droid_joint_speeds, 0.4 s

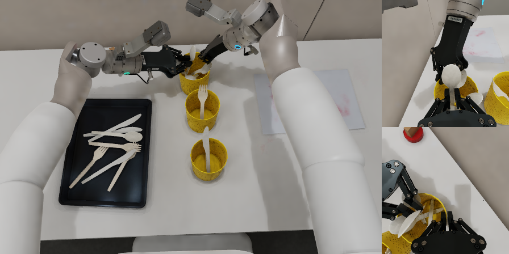R joints 81 -3 -100 -9 55 26 55, 670 -54 104, 27 47 -84, 85 -53 -2, 4. L joints -70 13 90 -23 -64 -11 -57, 635 -12 128, 24 -89 -39, -97 -24 -6, 10. Camera 149 -10 852, 38 -1 -93, -3 -100 0

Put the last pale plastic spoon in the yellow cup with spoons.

[0.00, 0.00, 0.00, 0.00, 0.00, 0.00, 0.00, 1.00, 0.00, -0.01, 0.00, 0.02, -0.01, 0.00, -0.02, 0.51]
